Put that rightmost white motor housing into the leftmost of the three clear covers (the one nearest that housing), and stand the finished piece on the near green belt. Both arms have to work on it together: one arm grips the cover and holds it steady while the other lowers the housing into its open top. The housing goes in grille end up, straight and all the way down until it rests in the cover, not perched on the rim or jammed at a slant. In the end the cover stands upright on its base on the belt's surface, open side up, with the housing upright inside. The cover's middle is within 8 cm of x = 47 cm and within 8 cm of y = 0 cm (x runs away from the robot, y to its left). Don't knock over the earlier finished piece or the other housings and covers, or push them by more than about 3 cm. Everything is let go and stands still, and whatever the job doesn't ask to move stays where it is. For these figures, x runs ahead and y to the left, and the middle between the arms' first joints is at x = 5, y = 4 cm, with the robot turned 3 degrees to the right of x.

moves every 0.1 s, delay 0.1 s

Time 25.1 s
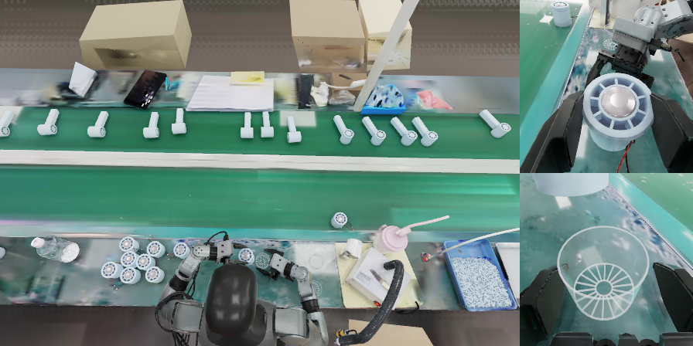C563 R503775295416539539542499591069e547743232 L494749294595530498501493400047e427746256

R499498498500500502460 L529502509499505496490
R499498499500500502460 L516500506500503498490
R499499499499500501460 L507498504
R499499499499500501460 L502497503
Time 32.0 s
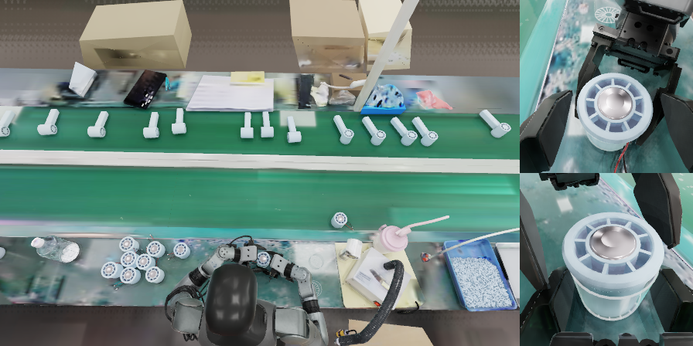C563 R502774295415537538541499591054e547743232 L508765293588547495495499400070e435748262

L463476501
L457475500
R499492512500503500490 L457476500
R498484524500505500490 L461477501
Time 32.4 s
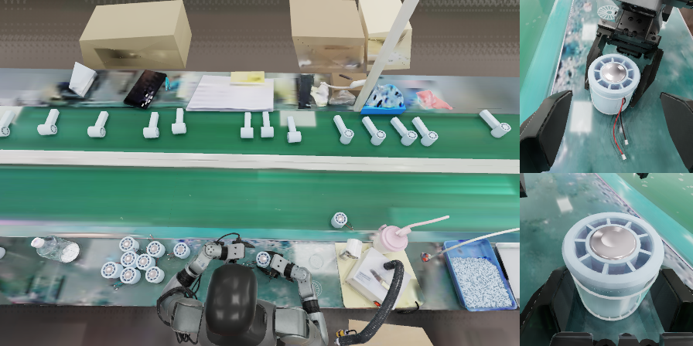C563 R502774295415537539541499591054e546743233 L495758294588548495495498400070e427745261

R496484542499511500490 L476484501
R495490552499515500490 L489491502
R495498558498518500490 L498496501
R497504560498519499490 L498499501
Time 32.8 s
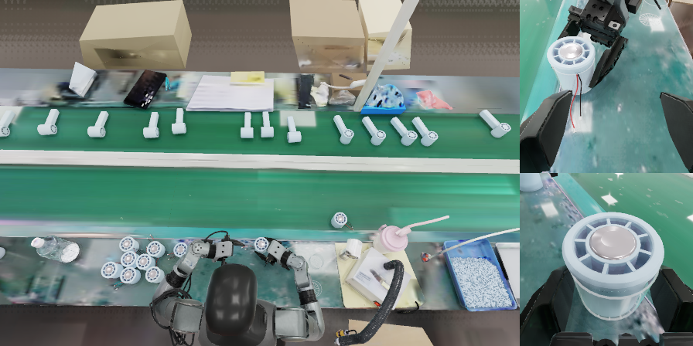C563 R500768310421535549552499585054e544745241 L488754294588546495495499400070e422742259

R498507560497519499490 L498500501
R498507560498519499490 L498500501
R499513553498517498490
R500516548499515498490
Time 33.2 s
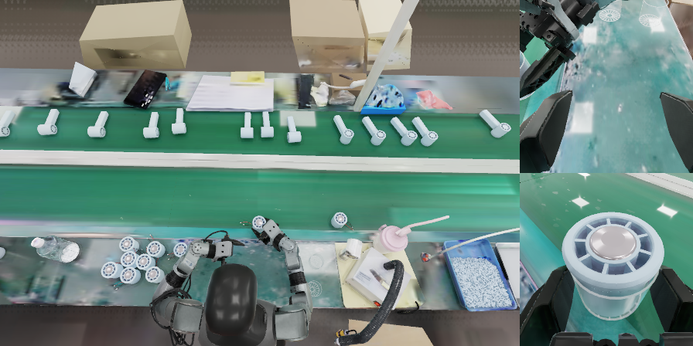C563 R499769332433535565570501572054e537747255 L487753294589546495495499400070e422742259

R500520533499508498490
R500519523500504499490
R500514512
R498507506
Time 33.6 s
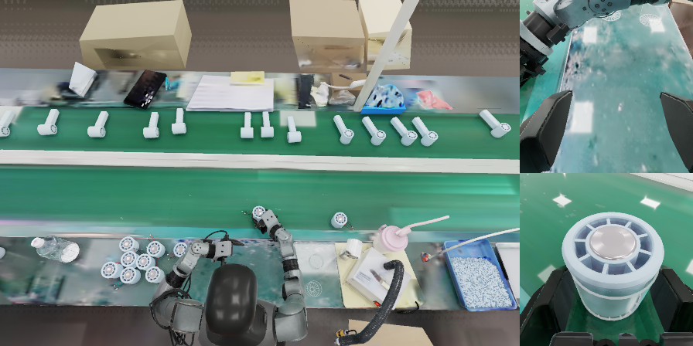C563 R500776343440537571577501564054e532744265 L487753294589546495495499400070e422742258

R498501503
R498501501
R497501501
R497501501
